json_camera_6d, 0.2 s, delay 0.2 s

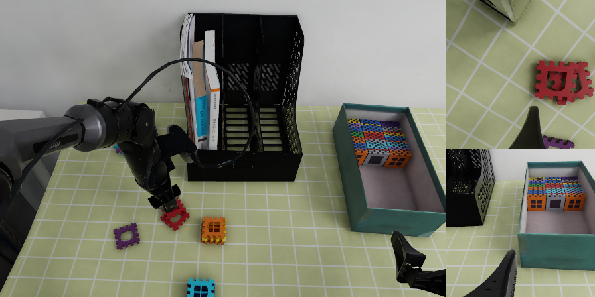R 322 143 511, -2 -48 88, 100 4 5, 100. L -119 91 651, 9 61 78, 55 62 -55, 56. Camera 629, 1 -65 -76
{"right": {"position": [0.322, 0.143, 0.511], "rotation": [0.059, -0.878, -0.476, 0.998, 0.041, 0.048], "gripper": 0.100}, "left": {"position": [-0.119, 0.091, 0.651], "rotation": [0.830, -0.482, 0.282, 0.551, 0.625, -0.554], "gripper": 0.056}}

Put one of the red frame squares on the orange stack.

{"right": {"position": [0.322, 0.143, 0.511], "rotation": [0.057, -0.877, -0.476, 0.998, 0.040, 0.046], "gripper": 0.100}, "left": {"position": [-0.121, 0.093, 0.657], "rotation": [0.856, -0.460, 0.235, 0.506, 0.653, -0.564], "gripper": 0.056}}
